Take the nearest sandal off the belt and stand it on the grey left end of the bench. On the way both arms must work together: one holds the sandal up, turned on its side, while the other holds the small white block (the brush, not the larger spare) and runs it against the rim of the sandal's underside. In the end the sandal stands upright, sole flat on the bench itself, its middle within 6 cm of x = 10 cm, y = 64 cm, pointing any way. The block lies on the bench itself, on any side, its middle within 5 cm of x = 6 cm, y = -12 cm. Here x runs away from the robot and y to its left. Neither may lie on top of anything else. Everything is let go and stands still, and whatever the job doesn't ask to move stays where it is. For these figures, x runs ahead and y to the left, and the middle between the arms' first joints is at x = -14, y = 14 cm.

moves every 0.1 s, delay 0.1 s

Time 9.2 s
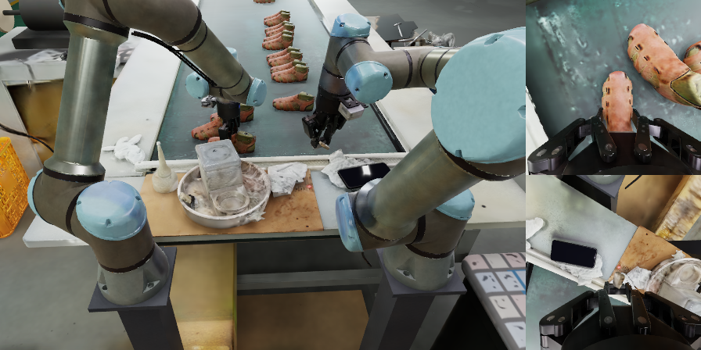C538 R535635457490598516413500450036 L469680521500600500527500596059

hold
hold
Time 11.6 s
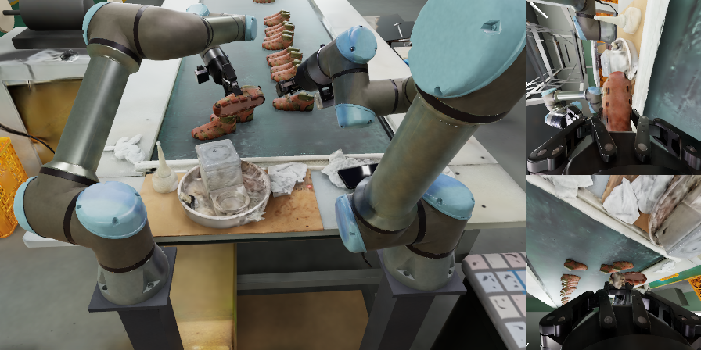C538 R511613489457559568415500447036 L480631509544525414498596527059

R481503530515499509490 L514474482477490498490
R484507526508500505490 L511480485488494499490
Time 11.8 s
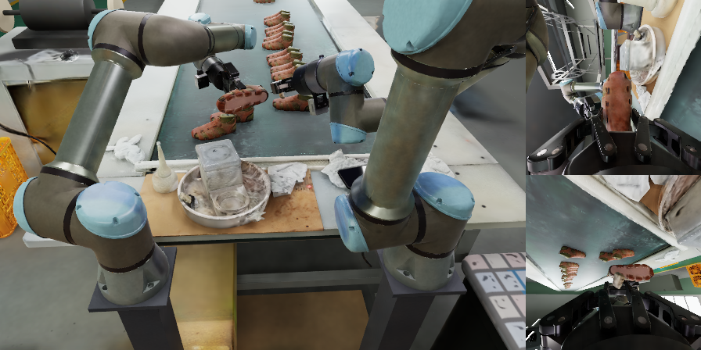C538 R507612495452545575416500446036 L483626506552506415499600506059

R488506518 L506489491497499500490
R492506513 L503493496
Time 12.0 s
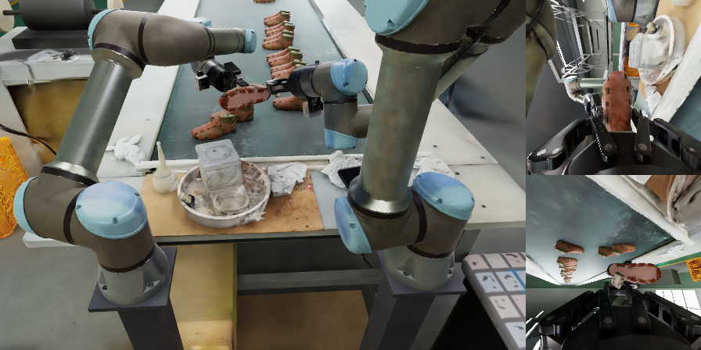C538 R504613499450541577416500446036 L485623504555500416500600500059

R496502506 L500498500
R499501503
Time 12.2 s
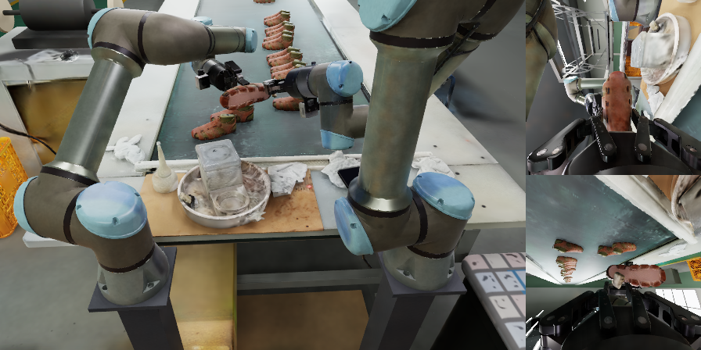C538 R503614501450540577416500446036 L485622503555500416500600499059

hold
hold
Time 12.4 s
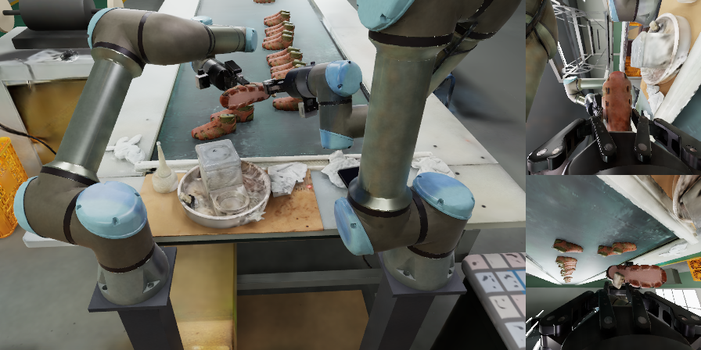C538 R503614501450540577416500446036 L485622503555500416500600499059

R498503504499500499490
R496507507498501498490
R494509509
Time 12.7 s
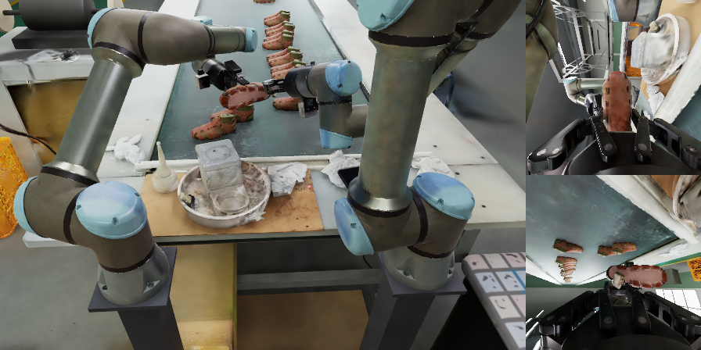C538 R503615502451541577416500446036 L485622503555500416500600499059

R494508508
R495505507
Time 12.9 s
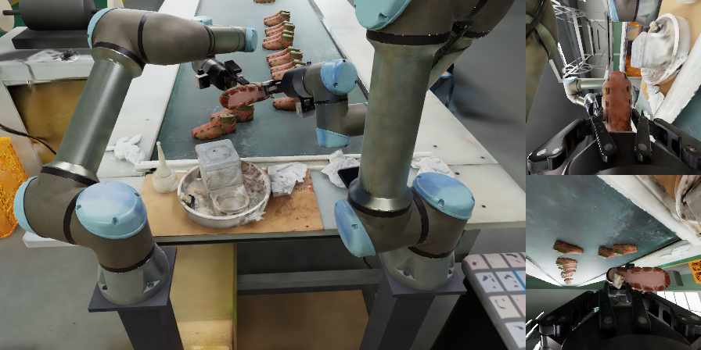C538 R501617503452543577415500447036 L485622503554500416500600499059

R497504506
R493501501
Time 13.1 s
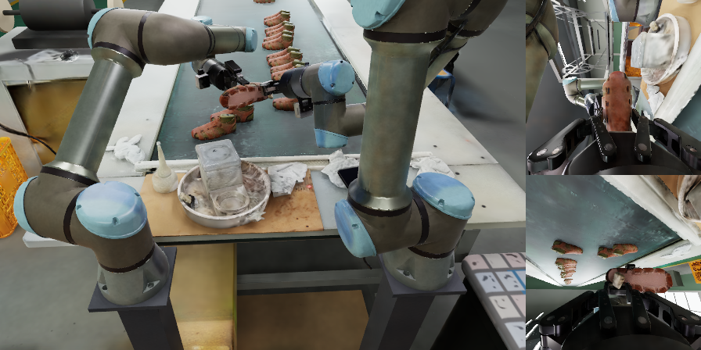C538 R501617505452543577415500447036 L485622503554500416500600499059

R489499497
R483498492
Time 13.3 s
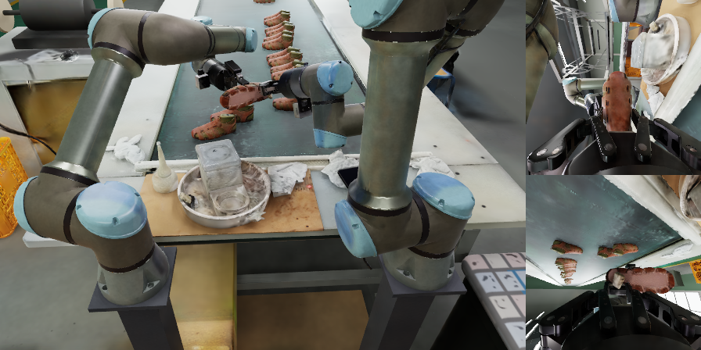C538 R500617505452542577415501447036 L485622503554500416500600499059

R481497490
R478497488
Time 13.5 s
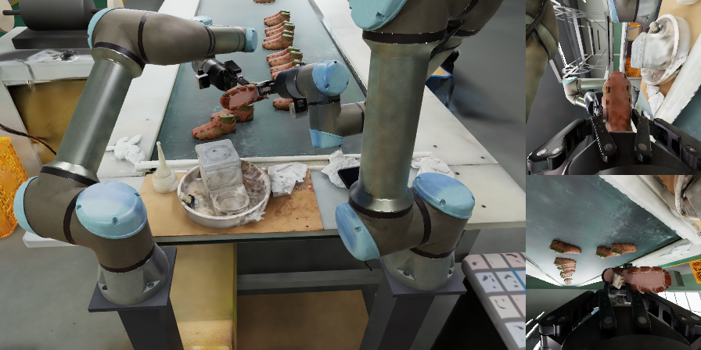C538 R497617503452542577415501447036 L485622503554500416500600499059

R476496487
R474497486
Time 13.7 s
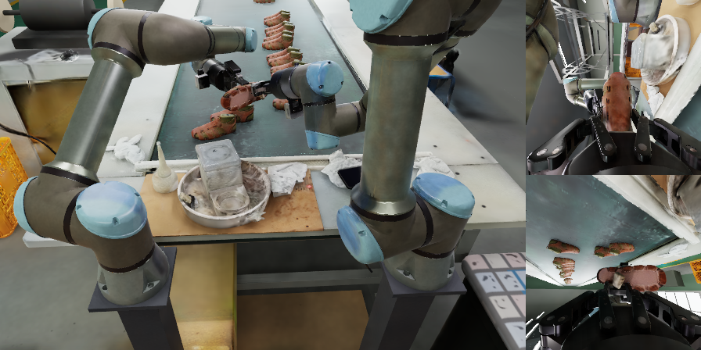C538 R494616501453542577415501447036 L485622503554500416500600499059

R473497486 L502499500
R473499487 L502499500
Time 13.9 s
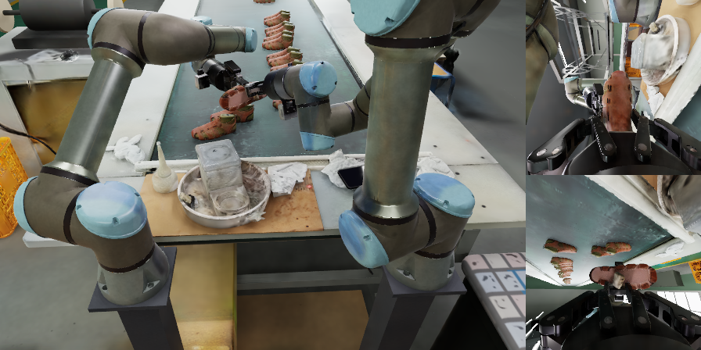C538 R489615499452542577415501447036 L485622503554500416500600499059

R475500487
R476502487
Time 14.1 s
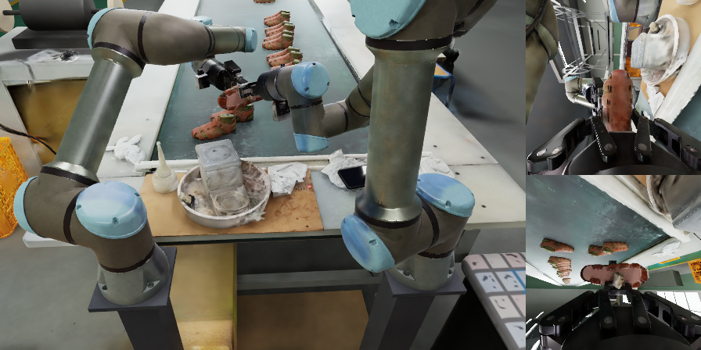C538 R485615496452542577415501447036 L485622503554500416500600499059

R477503488
R481505490
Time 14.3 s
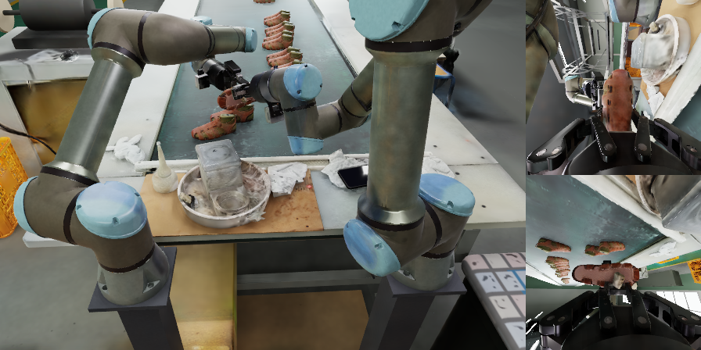C538 R481615494452542577415501447036 L485622503554500416500600499059

R484506491
R496503498
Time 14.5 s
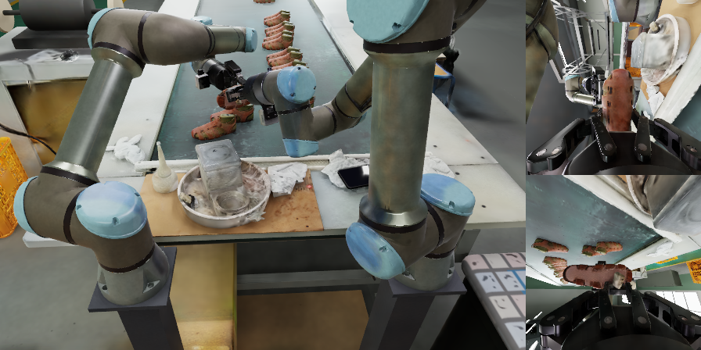C538 R478616492452542577415501447036 L485622503554500416500600499059

R505499504
R515497510
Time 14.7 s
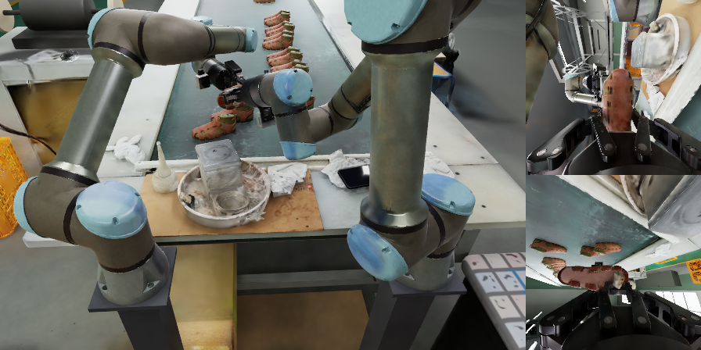C538 R477616491452543577416500447036 L485622503555500416500600499059

R518497512
R522499514
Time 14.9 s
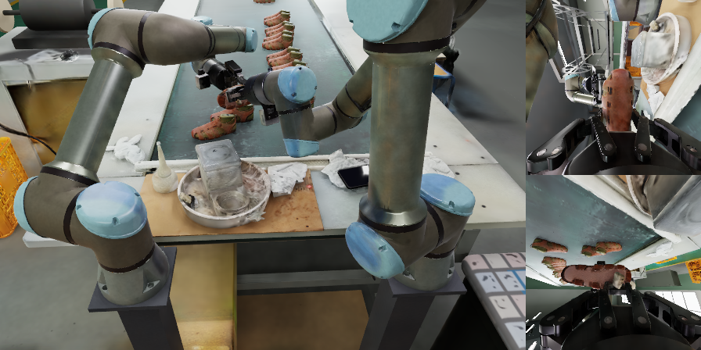C538 R479616493451542576416500446036 L486622503555500416500600499059

R525500515 L499499499
R526502516 L499499499
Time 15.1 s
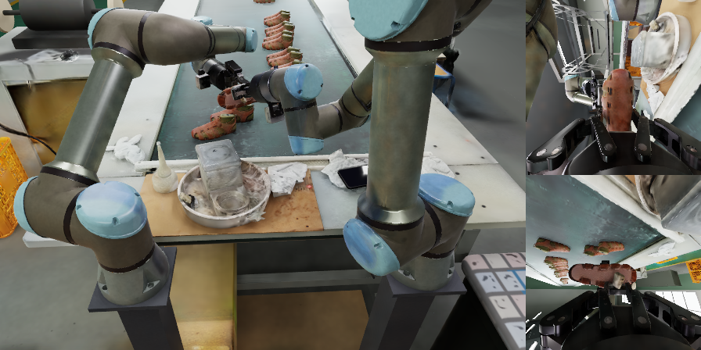C538 R483615495451542576416500446036 L486622503555500416500600499060

R526503514
R524504514
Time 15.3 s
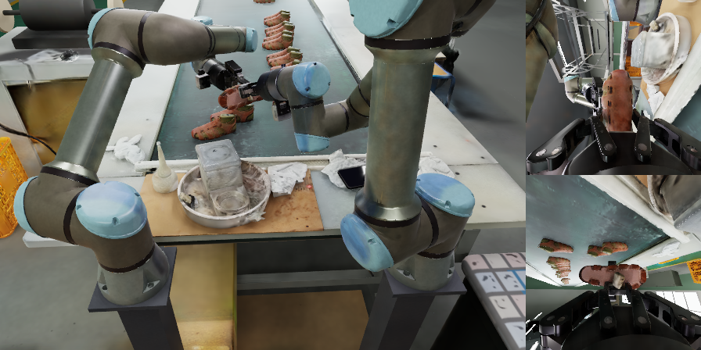C538 R487616498452543577416500446036 L486622503555500416500600499060

R523505514
R521504513
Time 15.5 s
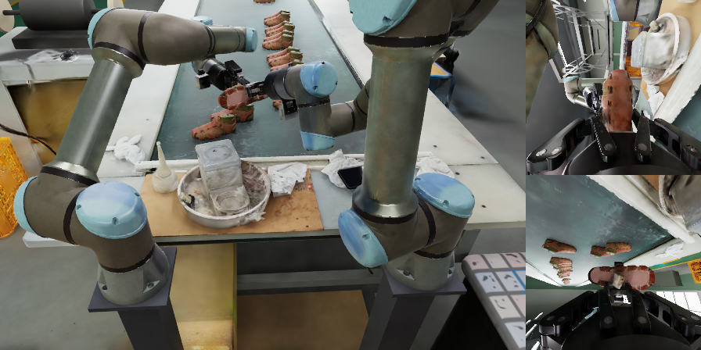C538 R491616501452542577415500447036 L486622503555500416500600499060

R520505513
R517505511
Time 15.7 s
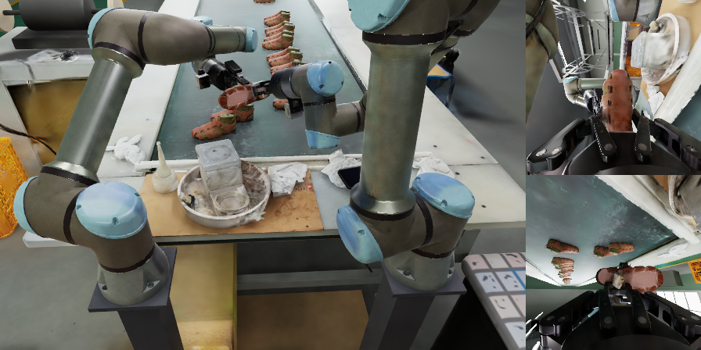C538 R495617503452542577415500447036 L486622503555500416500600499060

R515505510
R512501500
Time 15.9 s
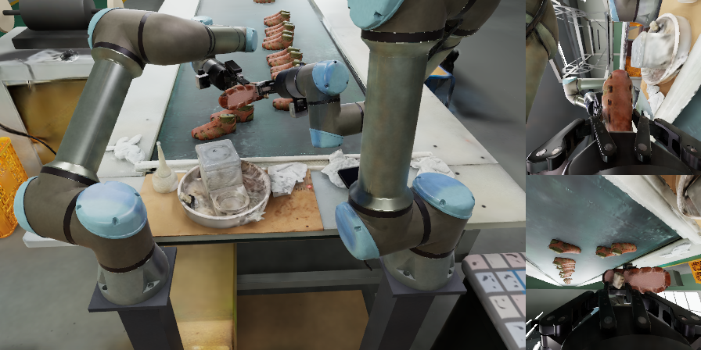C538 R498617505452542577415500447036 L485622503554500416500600499060

R510497491
R509492484
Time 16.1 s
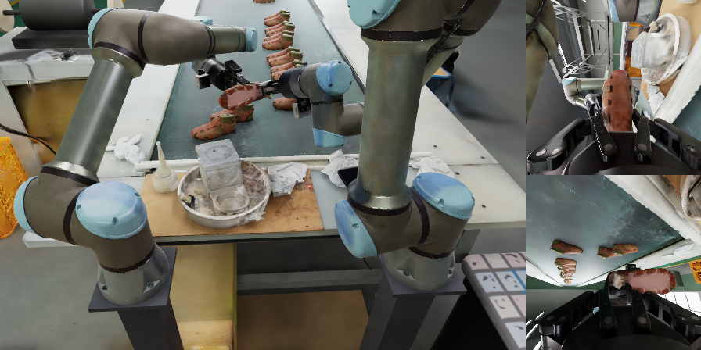C538 R500618505452543577415500447036 L485622503554500416500600499060

R509492484
R506494490
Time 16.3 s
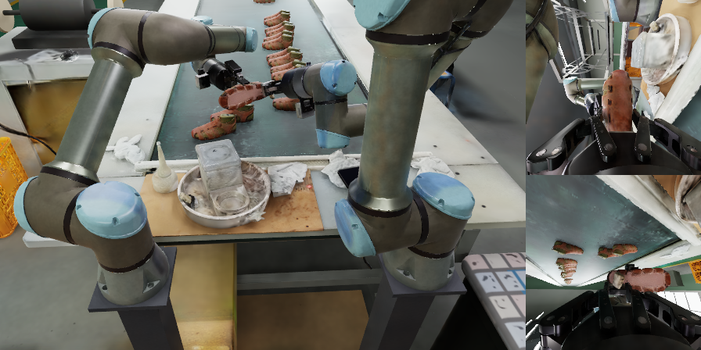C538 R502616502452543577415500447036 L485622503554500416500600499060

R503498496
hold
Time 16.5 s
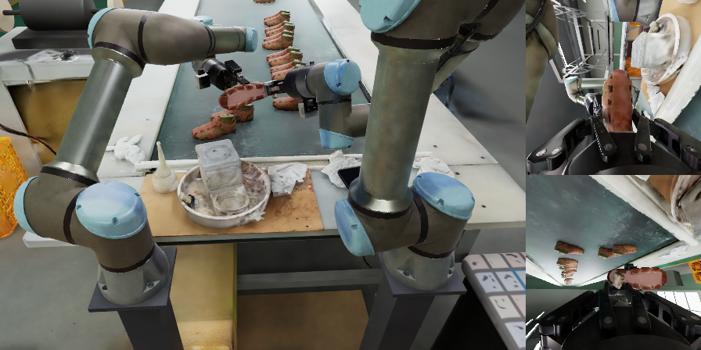C538 R503615501452542577415500447036 L485622503554500416500600499060

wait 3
R502499496 L492499499
R505497492 L483498498
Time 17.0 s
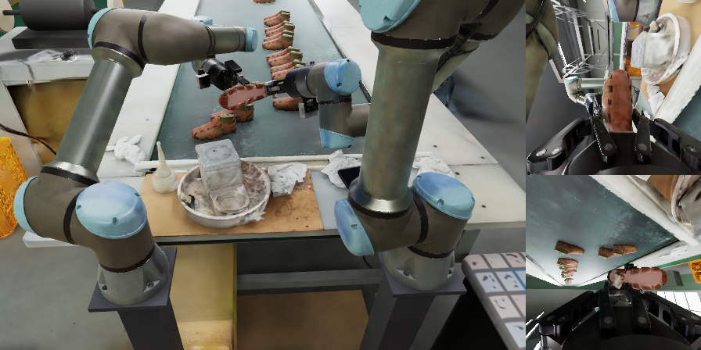C538 R503615500452543577415500447036 L485622503554500416500600499060

R511493482 L463496495502500501490
R516492476 L449495494504500502490
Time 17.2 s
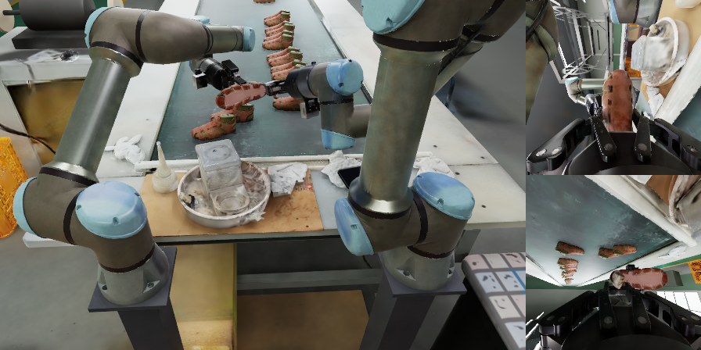C538 R505615499452543577415500447036 L482621502554500416500600500060

R526496467493499496490 L433494492512500508490
R532503462487499492490 L426494492520500513490
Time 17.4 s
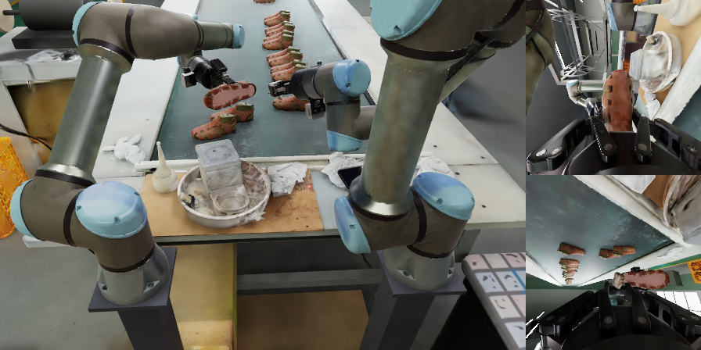C538 R508613494452544576415500447036 L472620501554504416498600504060

R537509460479500487490 L422494491528499519490
R537515461476500485490 L422495491532499521490
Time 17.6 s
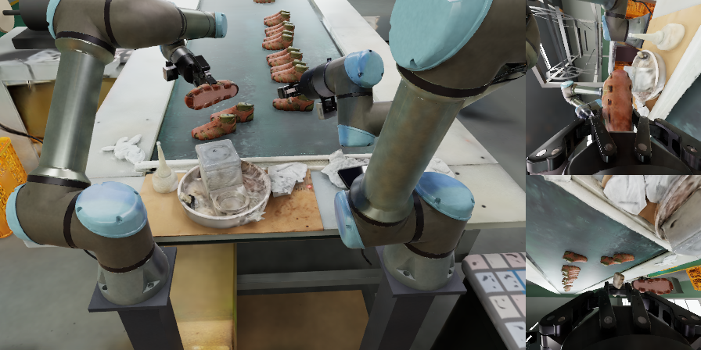C538 R514614487455554571416500446036 L458619499553521418488598518060

R538517463473500484490 L422496489534499523490
R538518462473500484490 L422496486534500523490
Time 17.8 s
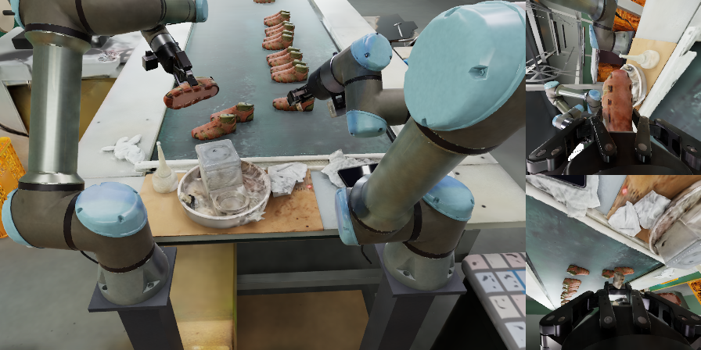C538 R521618480461569561416500446036 L444618497549545425475589537060

R538518463473500484490 L423499480534499523490
R538518463473500483490 L424501476534499523490
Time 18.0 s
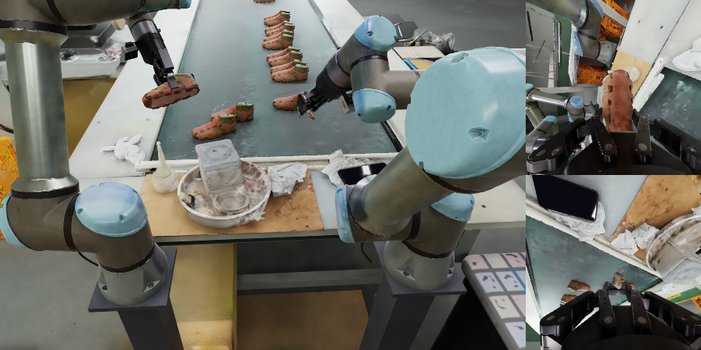C538 R528621473469582548416500446036 L430618494540567437462575555060

R538518463473500483490 L428505468534499522490
R538518463473500483490 L431507463534500522490
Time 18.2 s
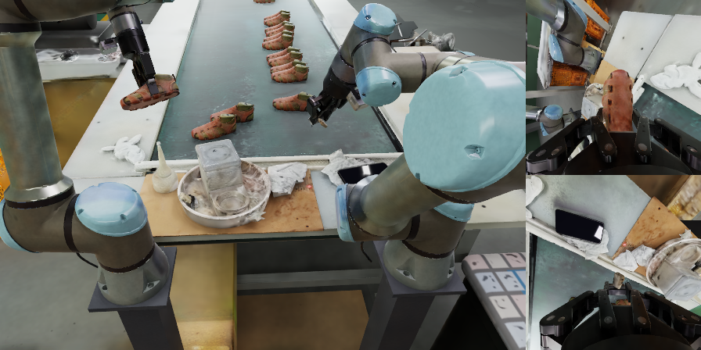C538 R536624467479592533416500446036 L417618489529584454452555569060

R539519463475500485490 L439512453534500522490
R539520463477500487490 L444514449534499523490
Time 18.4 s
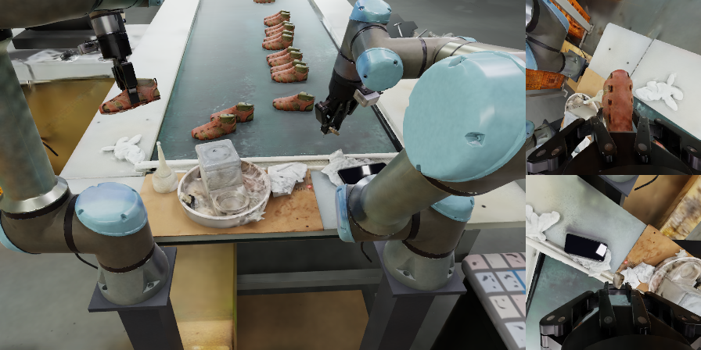C538 R543628460489598517416500446036 L405620481516595473446531578060

R537525464486500492490 L453518442528499518490
R536530466493500496490 L459520439522499515490
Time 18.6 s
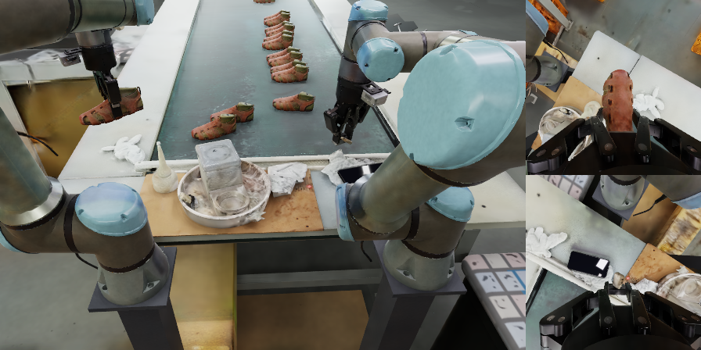C538 R550632453497600504416500446036 L395622471502600493443506582060

R532538470 L465528438512500508490
R529542473 L467535439506500504490
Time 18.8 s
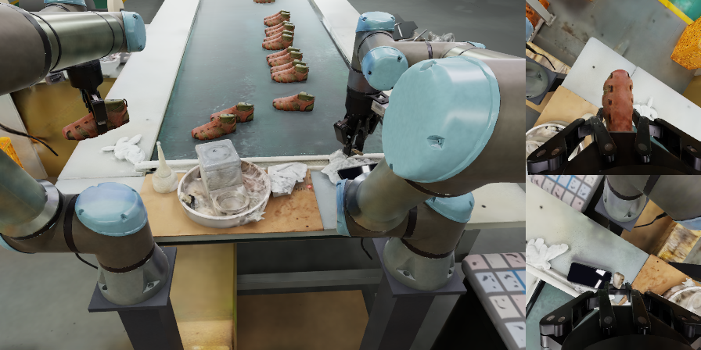C538 R557638447499600501416500446036 L389626460493600506442491581060

R522548479 L472549448
R518550483 L477559455
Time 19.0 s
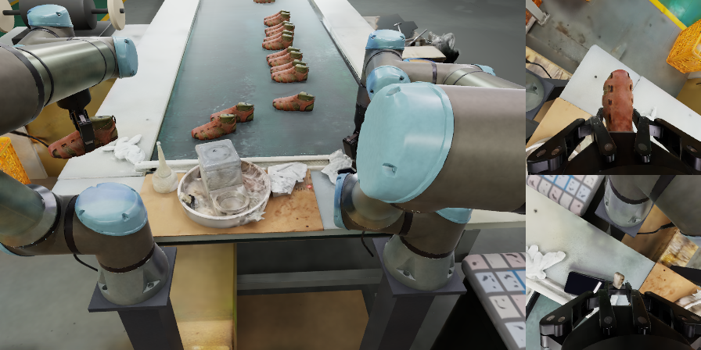C538 R562646443499600500416500446036 L383633449491599509443488581060

R511548489 L485568470
R508543492 L489570480
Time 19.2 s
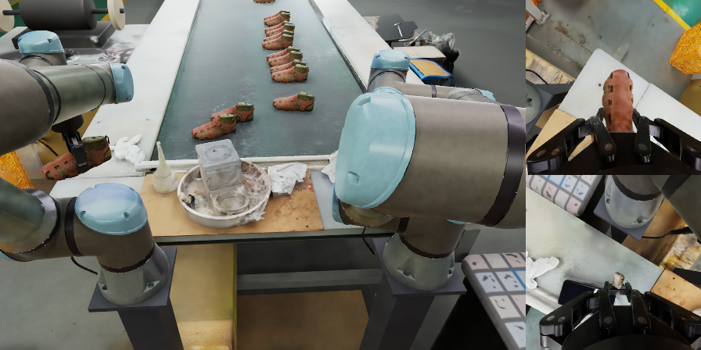C538 R565655440499600500416500446036 L379644441491599509443487581060

R504532496 L495561491
R503525497 L498549495
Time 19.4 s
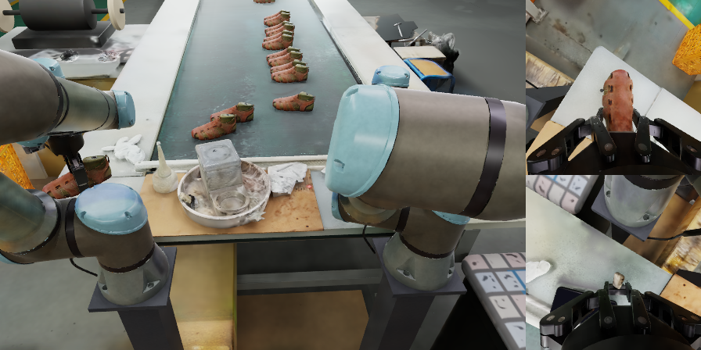C538 R566662439500600501416500446036 L378656438491599509443487581060

R502516499 L500531499
R501513499 L500522498
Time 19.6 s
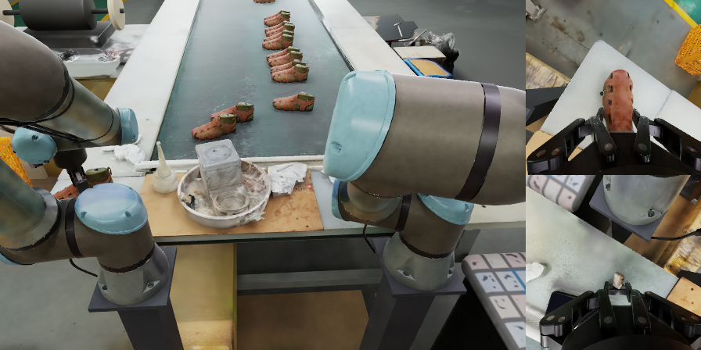C538 R566666438500600501416500446036 L378664438491599509443487581060

R501506500 L500510499
R500503499 L500505498
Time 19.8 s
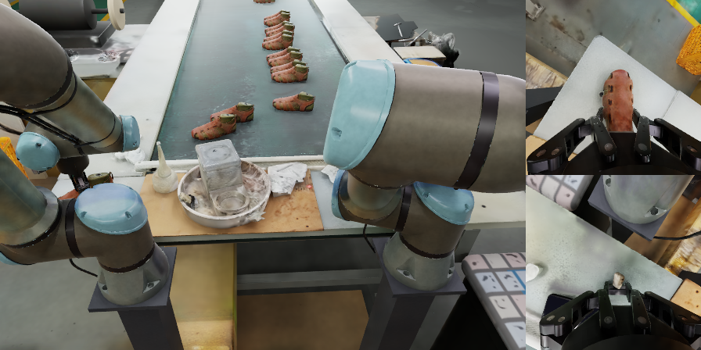C538 R567668438500600501416500446036 L378667438491599509443487581060

hold
hold
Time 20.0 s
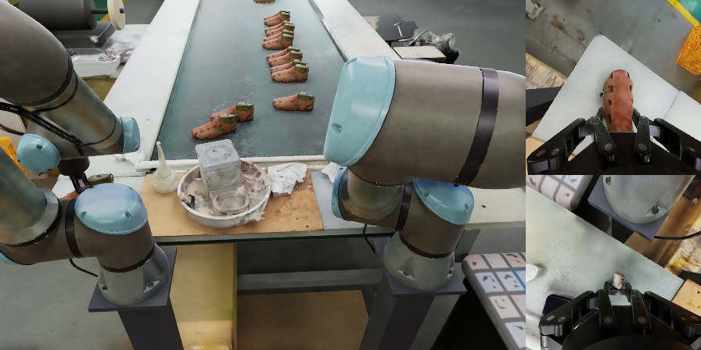C538 R567669438500600501416500446036 L378668438491599509443487581060

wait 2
R500500500500500500518 L500501499499500500519
R500500500500500500518 L500501499499500500519
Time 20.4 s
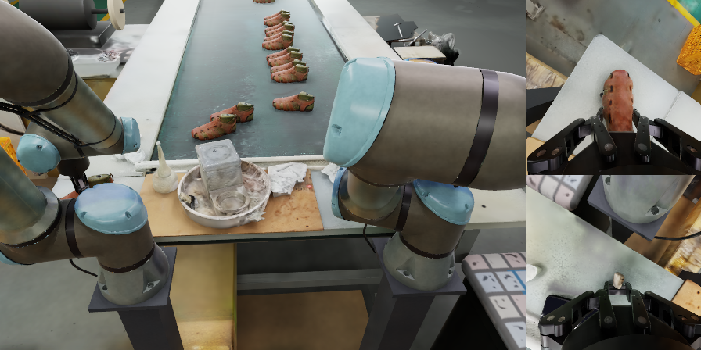C538 R567669438500600501416500446036 L378668438491599509443488581060

R500500500500500500518 L500500500500500500519
R500500500500500500513 L500500501500500500514
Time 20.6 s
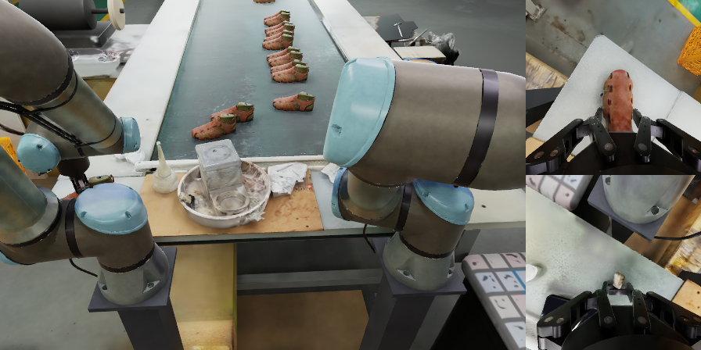C538 R567669438500600501416500446047 L378668437491599508443488581070

L500500500
hold
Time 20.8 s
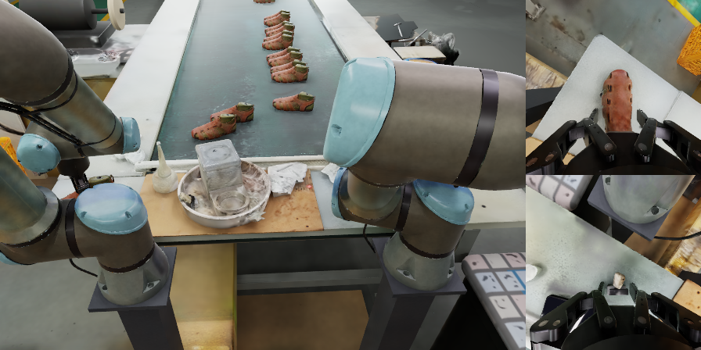C538 R567669438500600501416500446054 L378668438491599508443488581079

hold
hold
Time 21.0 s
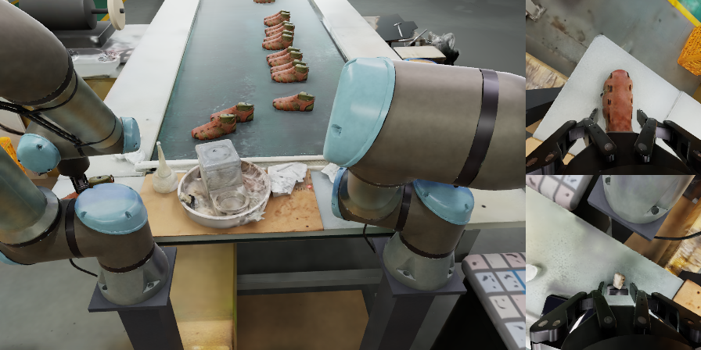C538 R567669438500600501416500446054 L378668437491599508443488581079

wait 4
R500493500 L500493500
R500487500 L500487501
R501470501500500500522 L500471501501500500506
